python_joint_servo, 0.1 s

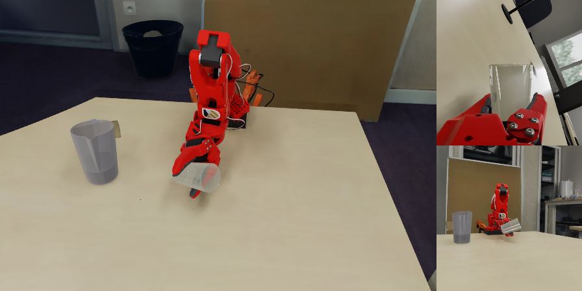R joints 8 42 61 -90 -24, 253 -39 50, 97 -13 -20, 12 -48 87, 44. Camera 686 35 483, -78 -5 -63, -9 100 3
arm.servo_j([0.139, 0.735, 1.066, -1.577, -0.425])
arm.gripper.move(0.044)

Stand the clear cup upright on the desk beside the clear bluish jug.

arm.servo_j([0.123, 0.693, 1.073, -1.558, -0.855])
arm.gripper.move(0.022)
